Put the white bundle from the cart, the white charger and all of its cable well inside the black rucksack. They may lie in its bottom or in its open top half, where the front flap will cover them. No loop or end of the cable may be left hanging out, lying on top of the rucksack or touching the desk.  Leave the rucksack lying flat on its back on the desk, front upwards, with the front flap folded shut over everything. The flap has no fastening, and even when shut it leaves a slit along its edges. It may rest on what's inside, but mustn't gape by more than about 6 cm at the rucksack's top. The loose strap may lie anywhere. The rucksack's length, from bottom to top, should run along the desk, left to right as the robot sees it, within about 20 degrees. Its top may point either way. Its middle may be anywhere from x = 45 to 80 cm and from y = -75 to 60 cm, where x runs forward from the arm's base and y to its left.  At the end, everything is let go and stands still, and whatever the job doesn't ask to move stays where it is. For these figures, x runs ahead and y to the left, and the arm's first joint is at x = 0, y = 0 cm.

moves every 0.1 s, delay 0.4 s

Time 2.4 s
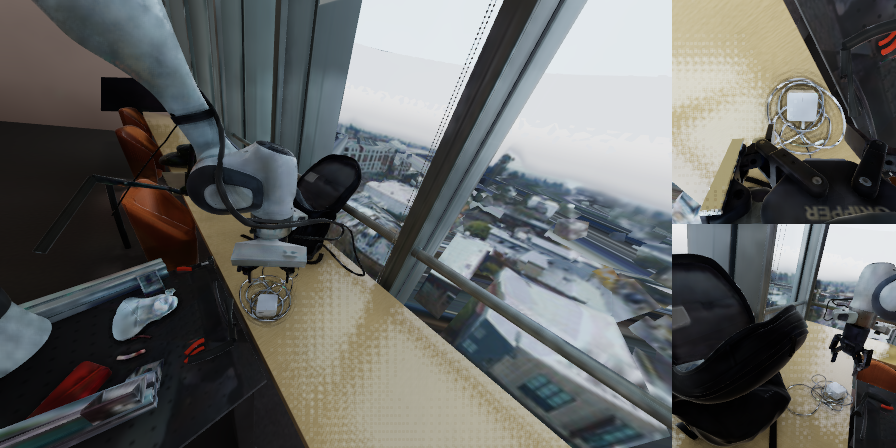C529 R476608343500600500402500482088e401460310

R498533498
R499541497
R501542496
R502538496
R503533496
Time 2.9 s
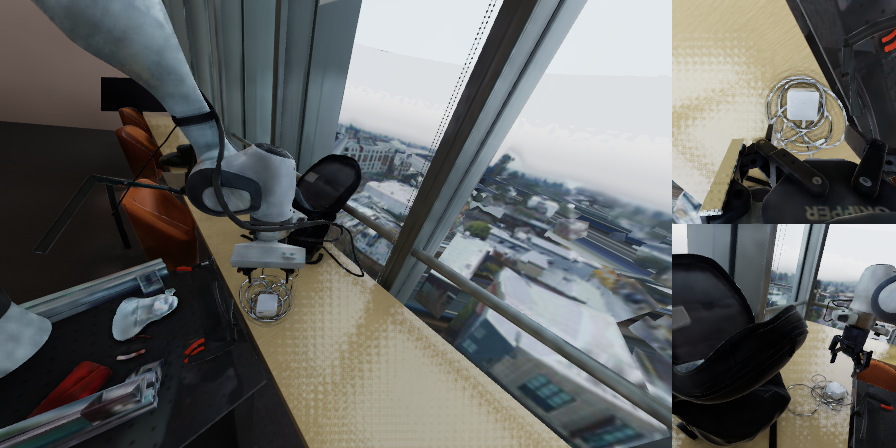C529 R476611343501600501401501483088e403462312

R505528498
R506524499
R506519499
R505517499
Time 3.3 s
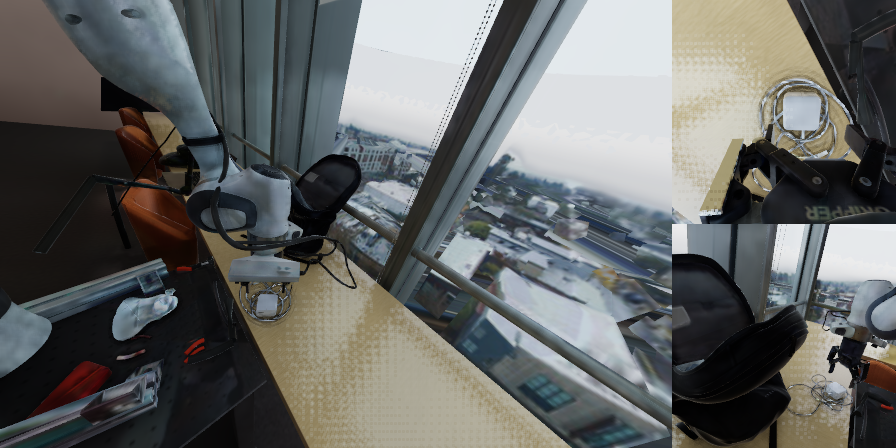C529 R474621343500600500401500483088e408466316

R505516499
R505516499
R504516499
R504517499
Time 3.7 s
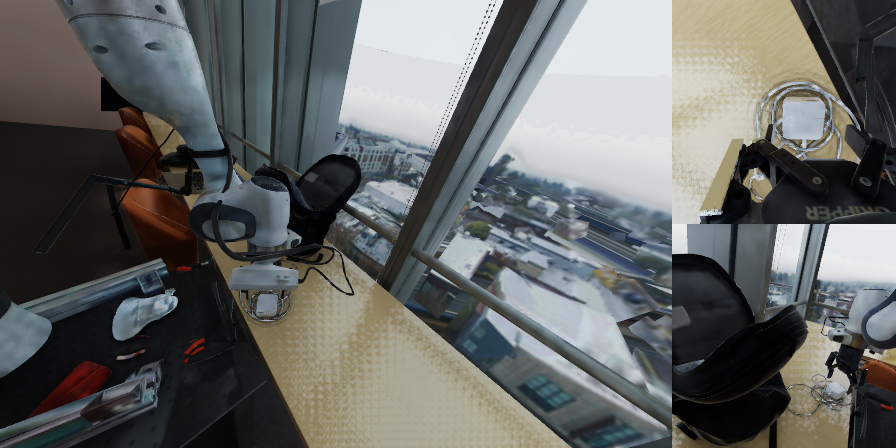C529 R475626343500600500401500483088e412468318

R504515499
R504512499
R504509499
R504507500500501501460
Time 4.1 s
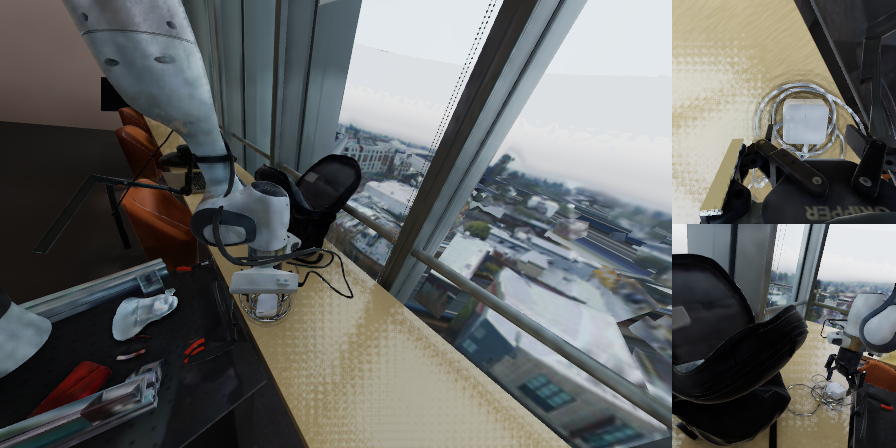C529 R475628343500600500401500483088e414470319

R504506500500501501460
R503506499499501501460
R502505499499501500460
R500503499499500500460
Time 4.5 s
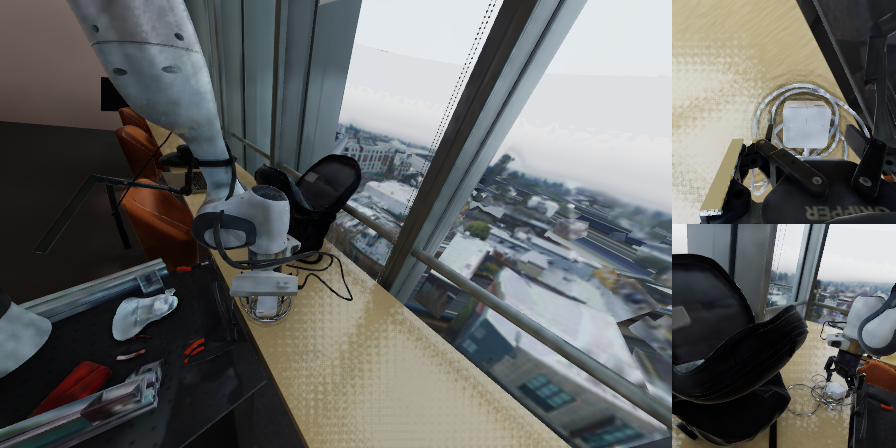C529 R475630342500600500401500483087e415471320

R499501500500500500460
R499501500500500500460
R499501499500500500460
R499501499500500500460
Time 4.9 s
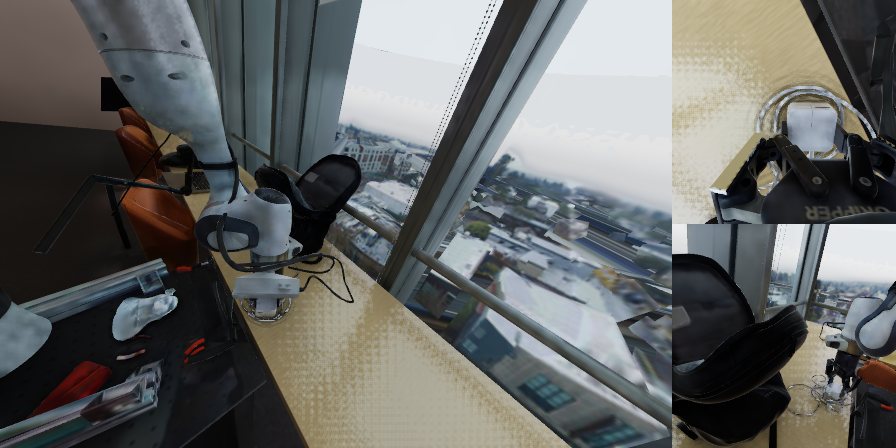C529 R476631342500600500401500484056e416472320

hold
hold
hold
hold
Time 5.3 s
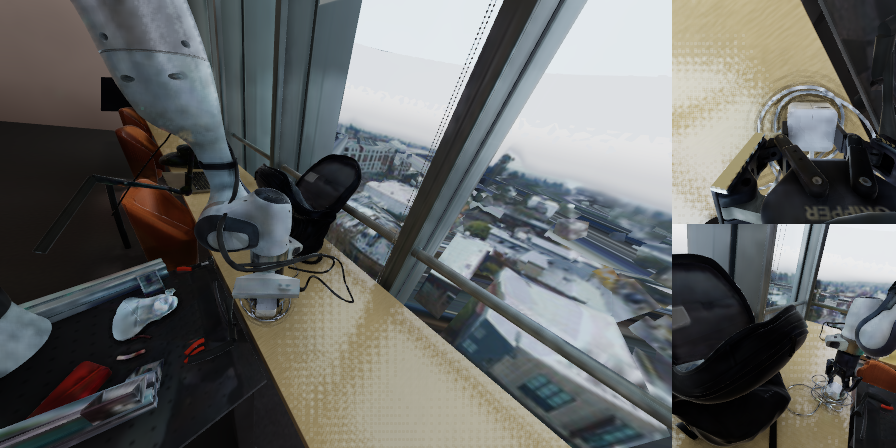C529 R476631342500600500401500484056e416472320

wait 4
R499484499
R499466499
R499447500500503500490
R496430501500505501490
R492417504500514501490
R487410506501521500490
R484431504500517500490
R481432503501520501490
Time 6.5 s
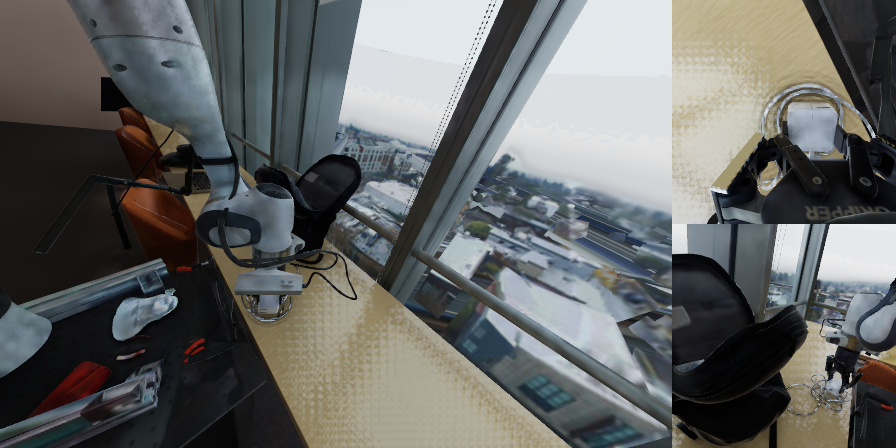C529 R478624343501600501401501485056e412468317

R480432502501523501490
R482424503501527501490
R483416505501529500490
R484411506501530500490
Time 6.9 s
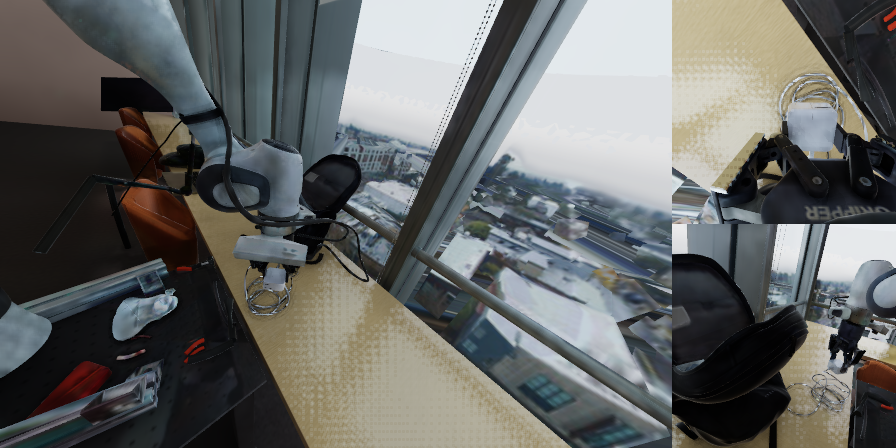C529 R480603347502600503400502502056e399460308

R485410506501531500490
R486412506501531500490
R487414506500531500490
R488417506500531500490
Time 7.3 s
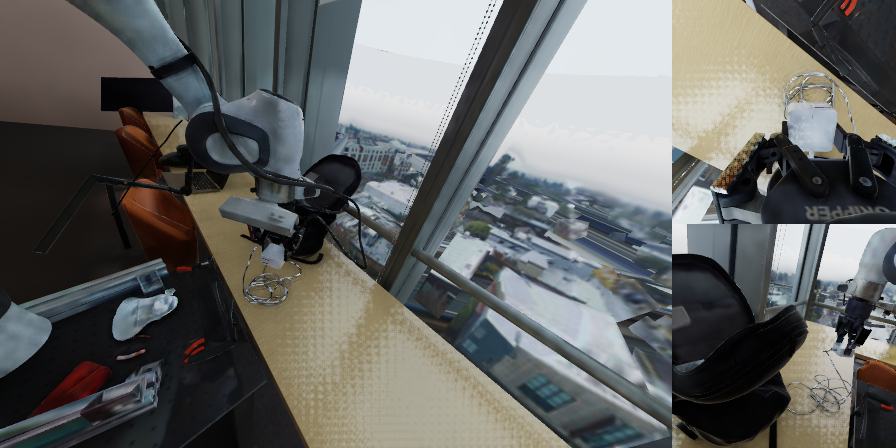C529 R478582350503600505404501528056e388455299

R489418505499531500490
R491419505499531500490
R492420505498531500490
R493420507499531500490
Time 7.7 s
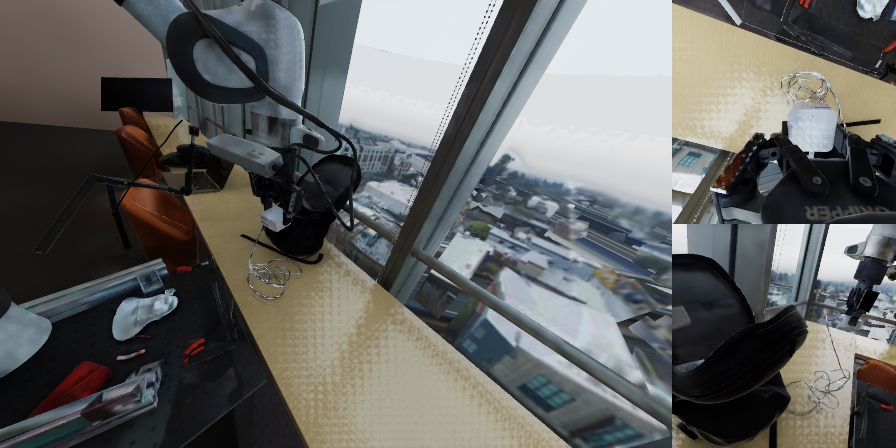C529 R476557355505600508417499555056e377453290

R493421508500531500490
R493422510503530500490
R493422512505528501490
R492423515507528502490
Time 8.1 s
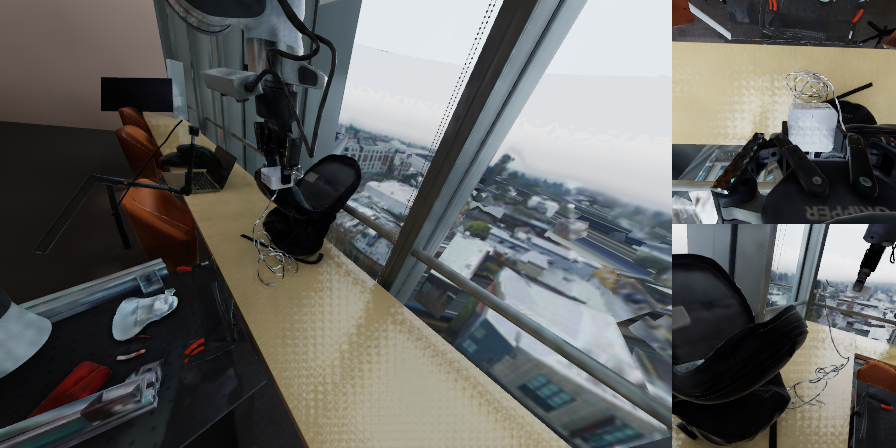C529 R475534360507599509436498576056e371453287

R491423517508527502490
R491423519508527503490
R491424521509527503490
R492424523509527503490
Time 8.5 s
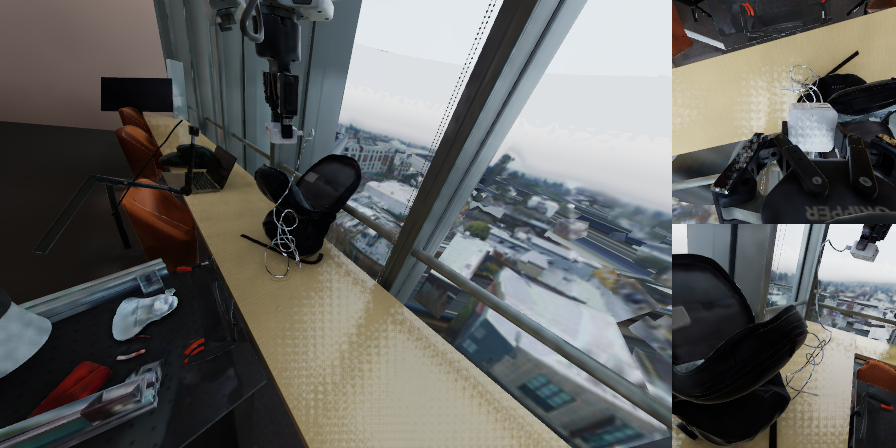C529 R474511366511599513457493590056e369453287

R494426524509527503490
R495428526508527504490
R496429528508527504490
R496432530508528504490
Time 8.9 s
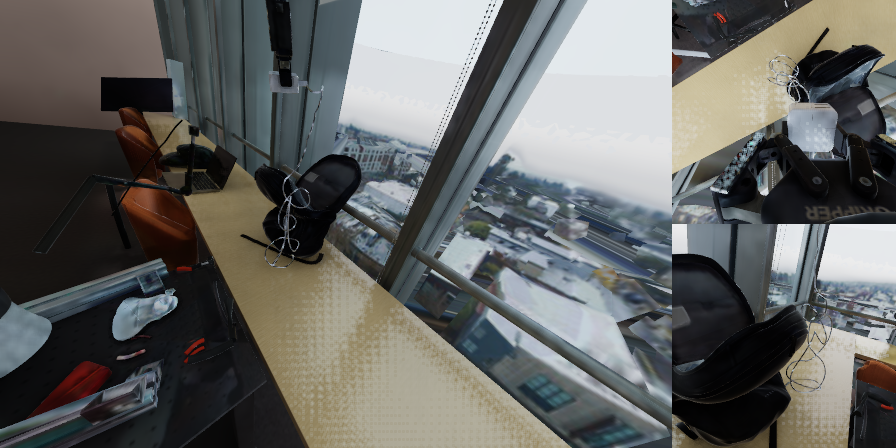C529 R472488374516596521480483596056e369453289

R497434532509528504490
R497438535509528503490
R497441536509528503490
R498446538510523503490
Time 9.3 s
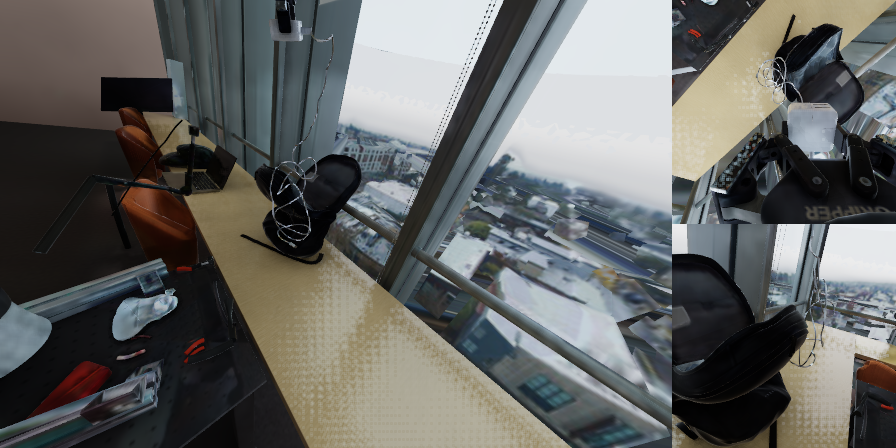C529 R469467383521594527503472596056e373453293

R498450541512519502490
R498458541513515502490
R497465540513512502490
R497472536511510501490
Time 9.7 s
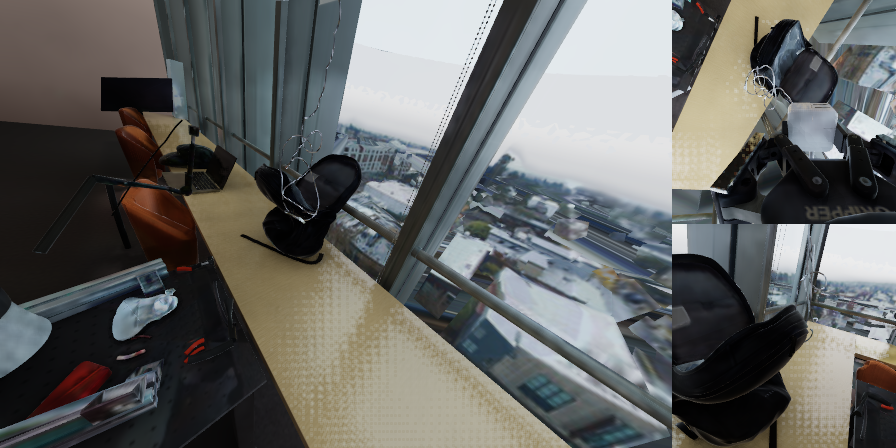C529 R467450396526591533524461589056e380454301

R496475539512509500490
R495478542513509500490
R495480542512509500490
R494482543512509500490
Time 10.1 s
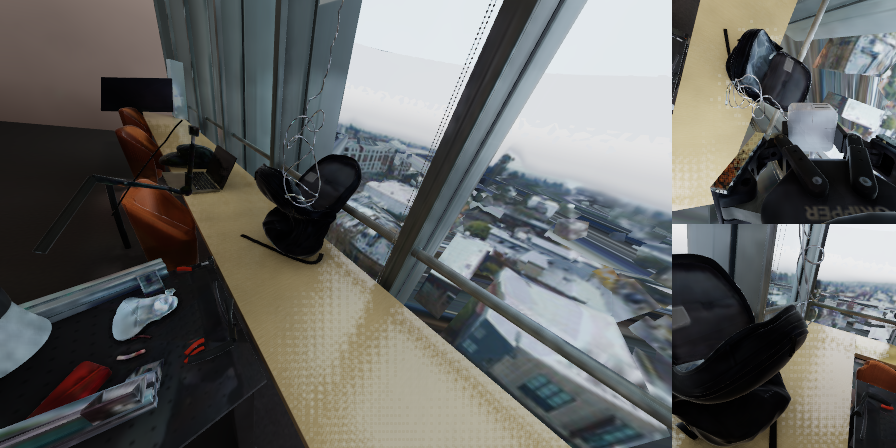C529 R466440408528586542532450580056e386456308

R494483543512509500490
R495484541512509500490
R496487529509508499490
R497488524508507499490
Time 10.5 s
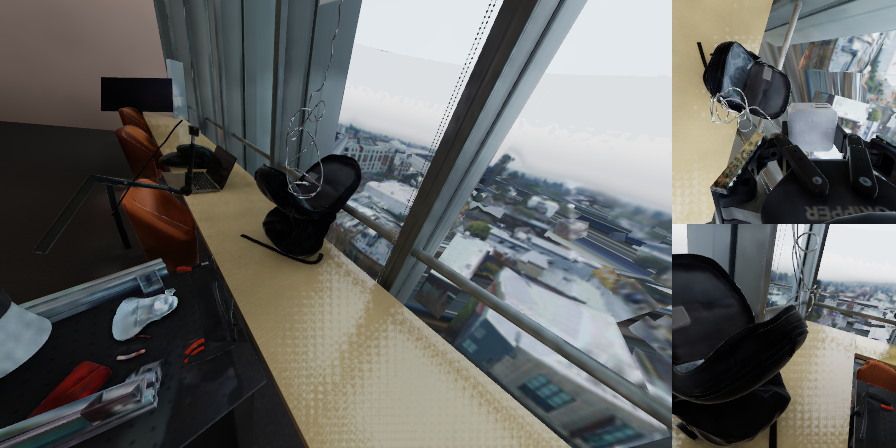C529 R464435421530580551536441572056e388457312

R497488520507507499490
R497488518506507499490
R497490516505506500490
R498490514505506500490
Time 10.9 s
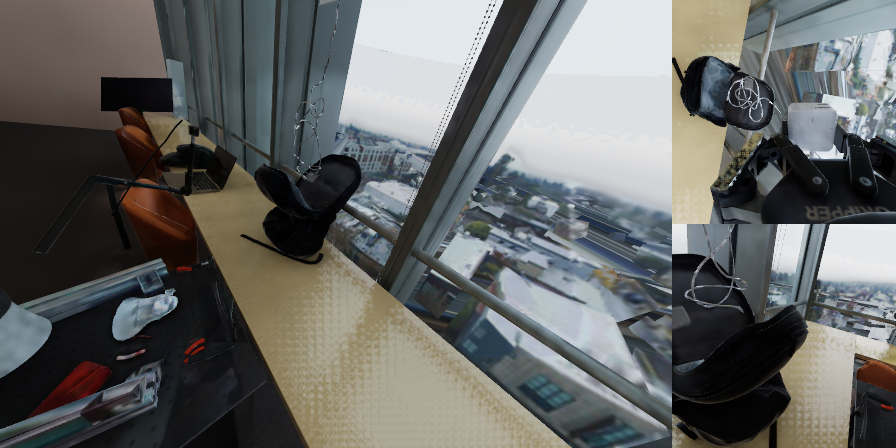C529 R463433432532575558538434564056e389458316

R499491512504506500490
R499491511504506499490
R498491510504505499490
R497491510504505499490
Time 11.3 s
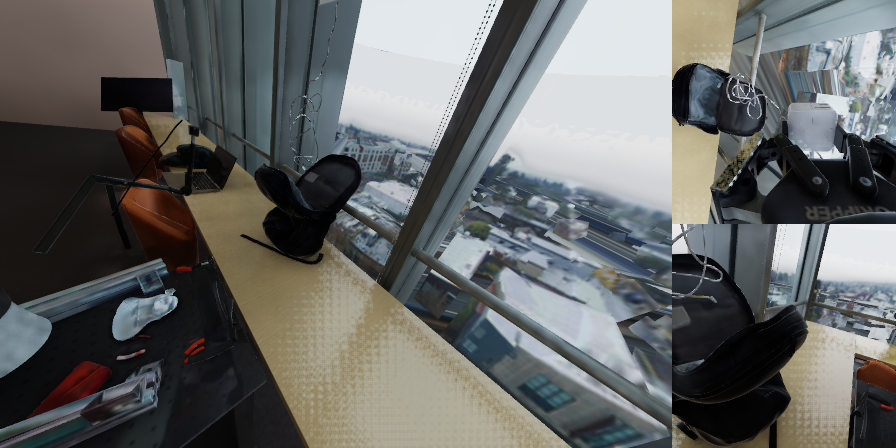C529 R462431438533572561540431560056e390459317

R498492508503505499490
R498493506502505499490
R499494504502505499490
R499494502502504500490
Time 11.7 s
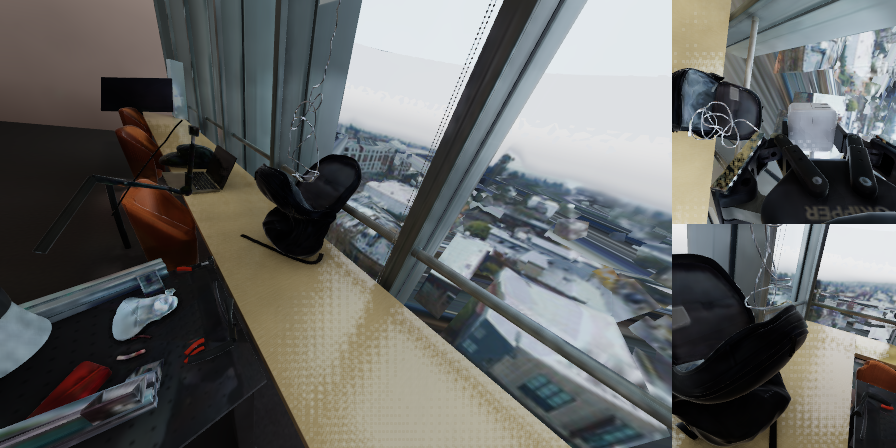C529 R462430441534570563540429557056e390460319

R499494501501504500490
R499495500501504500490
R499495500501504500490
R498496500501504500490
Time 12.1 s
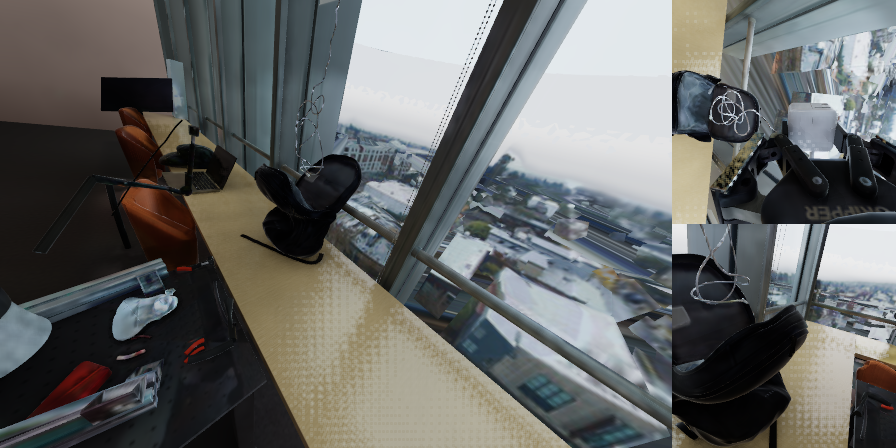C529 R462430442534569564540428556056e391460319

R499497499
hold
R502500498
R502500498
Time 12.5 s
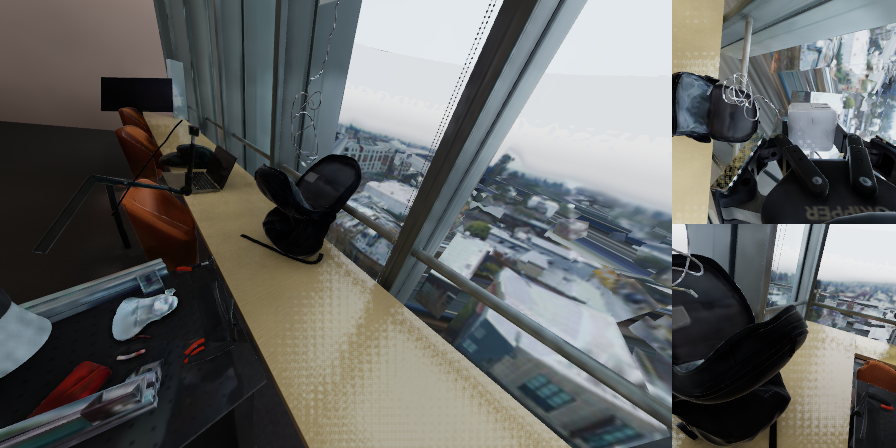C529 R461429442536568564542427554056e391460320

hold
hold
hold
hold
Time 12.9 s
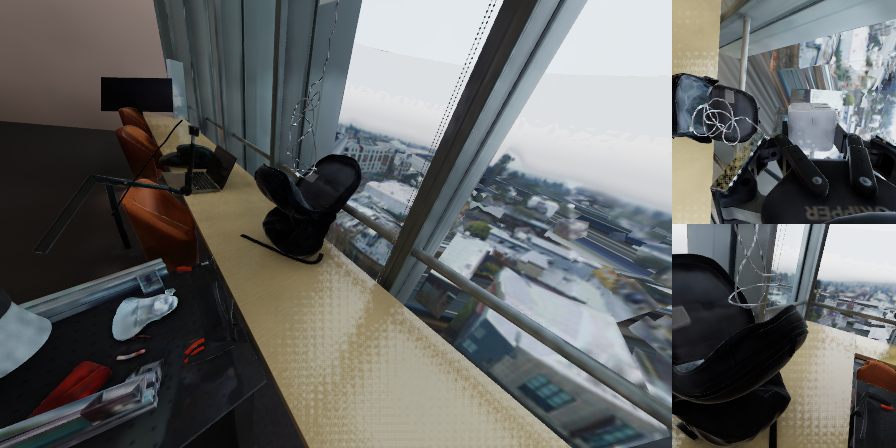C529 R461429442537568563543427553056e390460320

hold
hold
hold
hold
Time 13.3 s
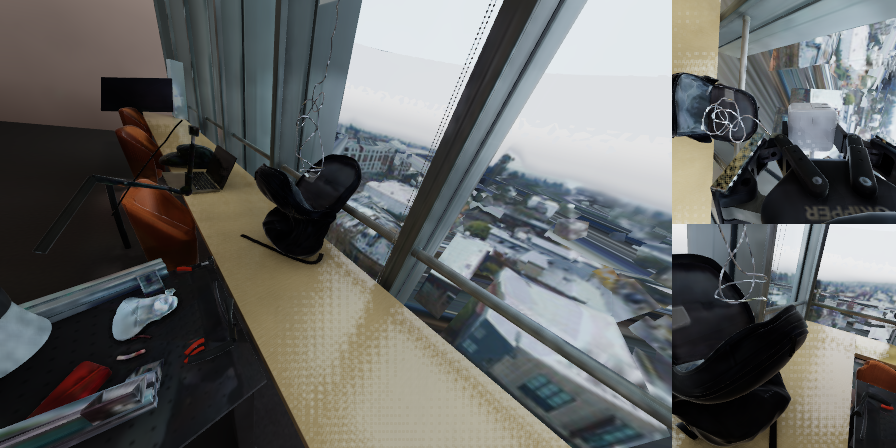C529 R461428442537568563543427553056e390460320

hold
hold
hold
hold
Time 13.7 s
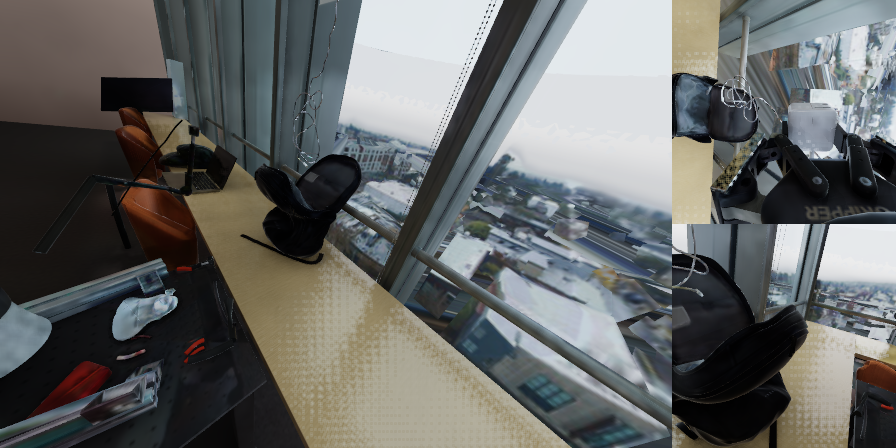C529 R461428442537568563543427553056e390460320

hold
hold
hold
hold
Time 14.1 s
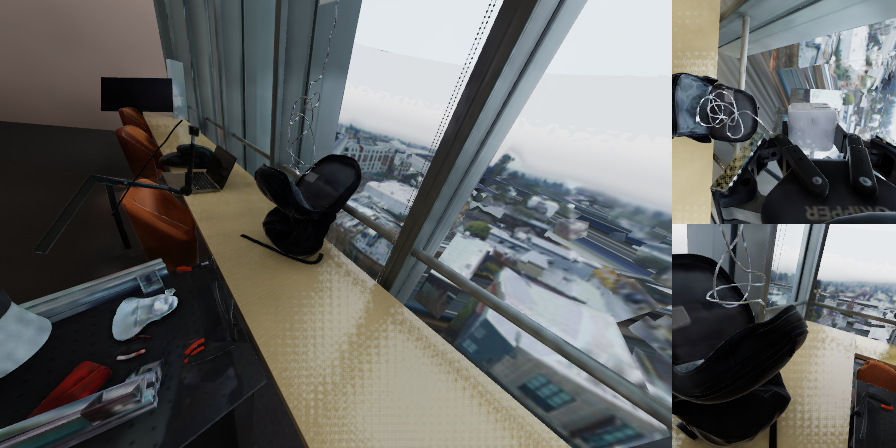C529 R461428442537568563543427553056e390460320

hold
hold
hold
hold
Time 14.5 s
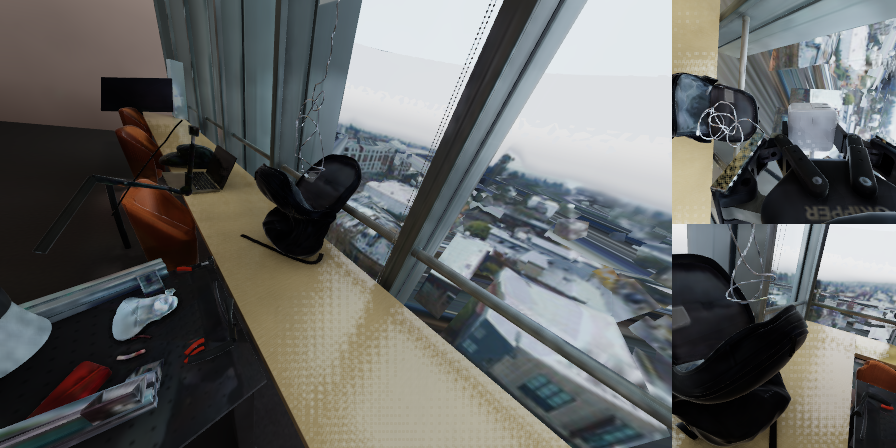C529 R461428442537568563543427553056e390460320

hold
hold
hold
hold
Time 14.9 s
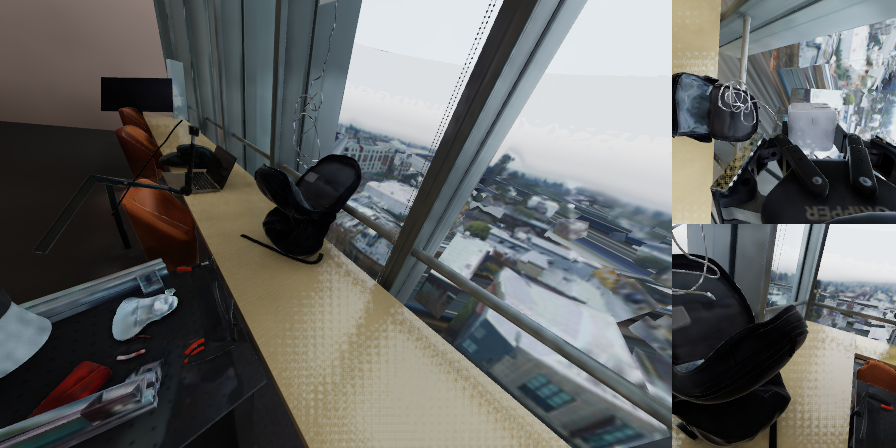C529 R461429442537568563543427554056e390460319

hold
hold
hold
hold
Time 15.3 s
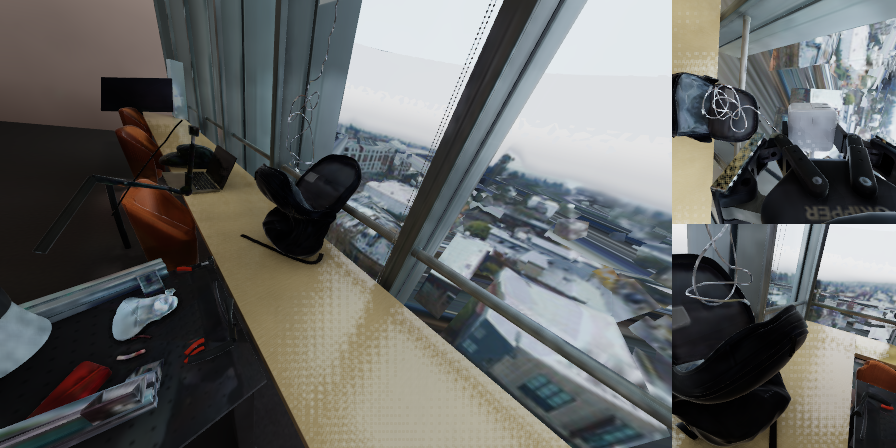C529 R461429442537568563543427553056e390460319

hold
hold
hold
hold
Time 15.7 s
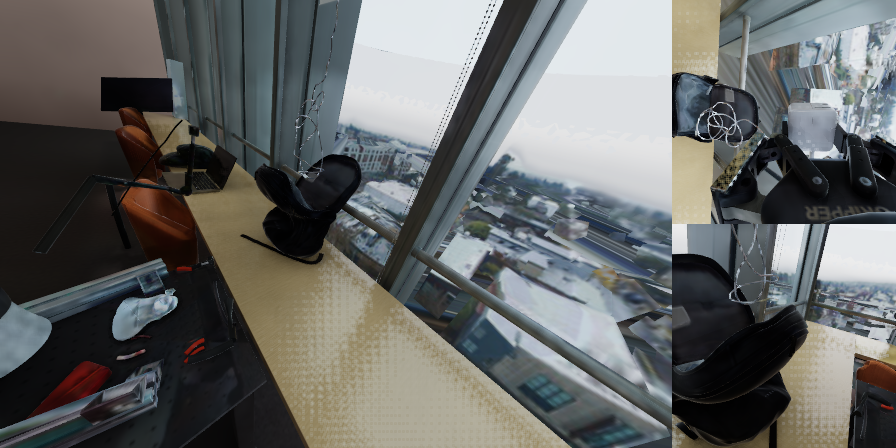C529 R461429442537568563543427553056e390460319

hold
hold
hold
hold
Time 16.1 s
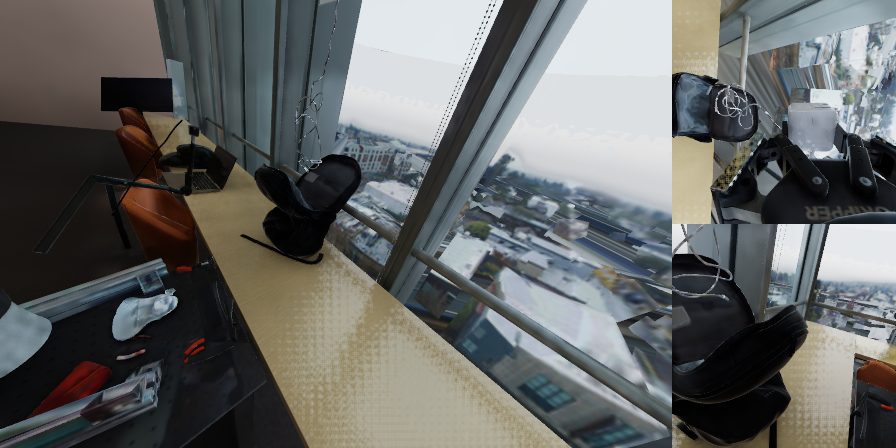C529 R461429442537568563543427553056e390460319

hold
hold
hold
hold
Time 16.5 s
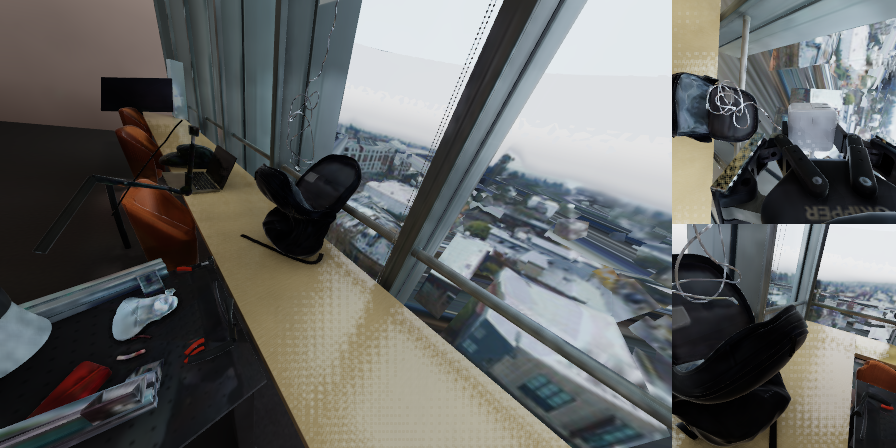C529 R461429442537568563543427553056e390460319

hold
hold
hold
hold
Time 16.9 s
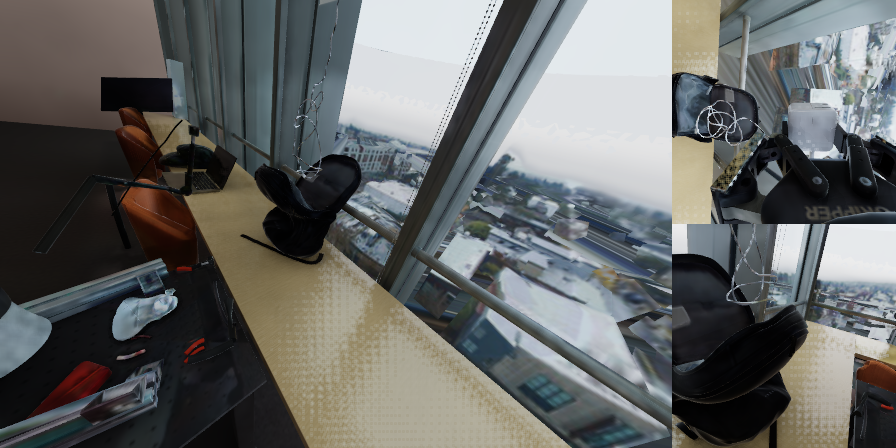C529 R461429442537568563543427553056e390460319

hold
hold
hold
hold
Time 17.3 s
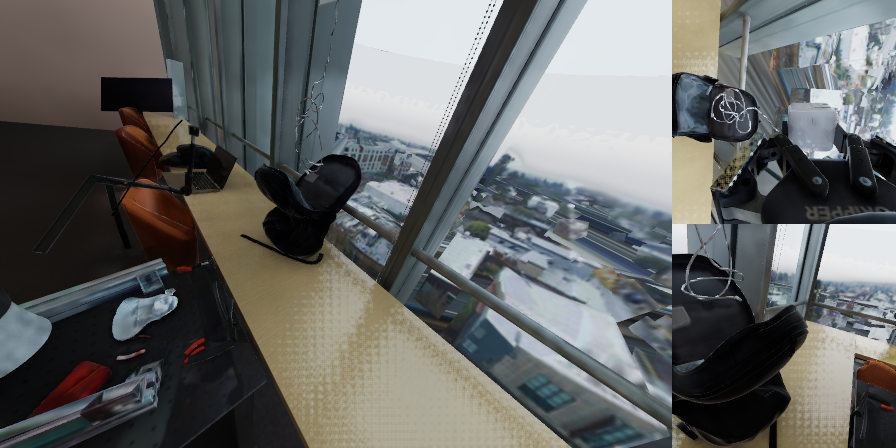C529 R461429442537568563543427553056e390460319

hold
hold
hold
hold
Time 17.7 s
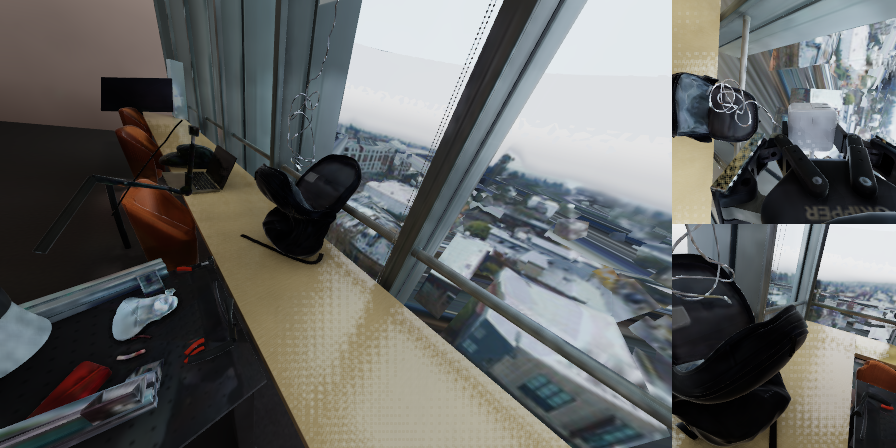C529 R461429442537568563543427553056e390460319

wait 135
R501515498499500500490
R501530496
R501531495498500500490
R500540489497501501490
R499545484497502501490
R498537483
R498542481
R498545479498502501490
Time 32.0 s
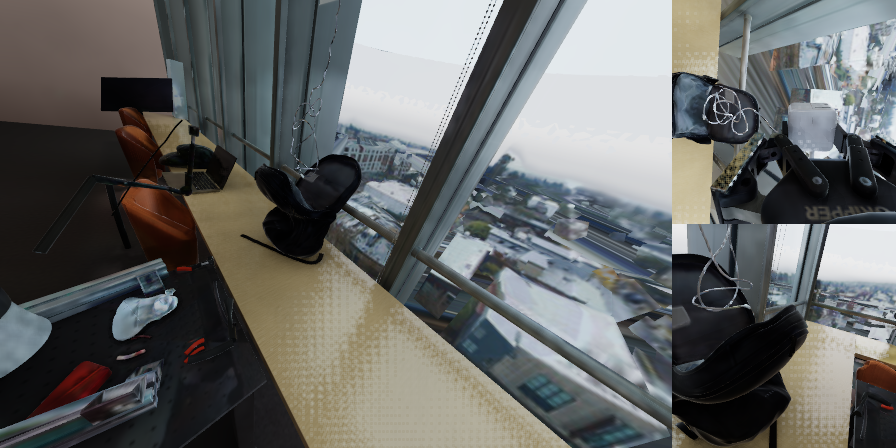C529 R463435444537569563543428554056e388459317

R498539479
R499543479
R499545480498501501490
R499539481
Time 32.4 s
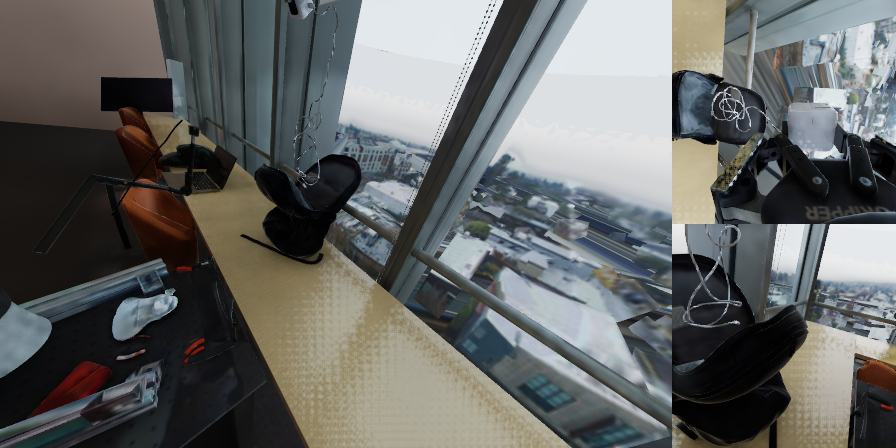C529 R463446444537570561544429555056e385457312

R500542482
R500545483
R500538483500501501490
R500542483
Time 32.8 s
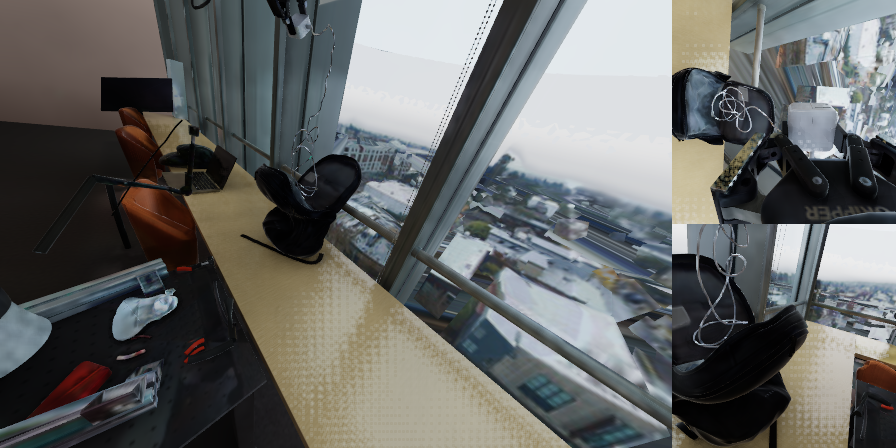C529 R463457442536572559545431557056e382455308

R500544483499501501490
R500538484
R500542485
R501544485
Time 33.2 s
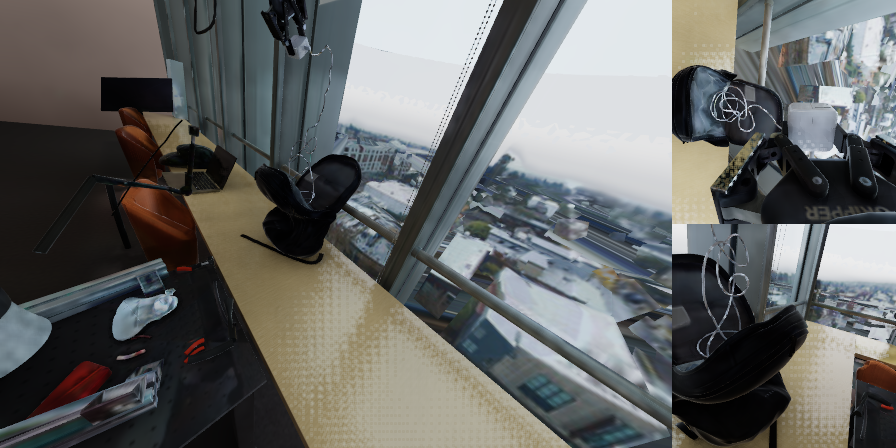C529 R464468441536573558545432557056e380455306

R500538485
R501542484499501500490
R501544485
R500537485
